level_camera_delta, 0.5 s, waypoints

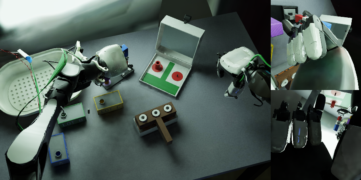R 283 910 543, -56 83 -5, 22 8 -97, 50, tips 41 110 70, 45 35 76, 24 75 5, 38 73 -10, 51 70 -25. L -100 935 602, 0 100 0, 82 0 57, 34, tips 35 -98 75, 37 -39 78, 22 -73 12, 37 -72 -1, 51 -71 -14. Camera 1008, 0 87 50, 100 0 0

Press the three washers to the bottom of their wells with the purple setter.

R498502497499500501505t500499500i500500500 L499499501500500499469t501506498i500494498
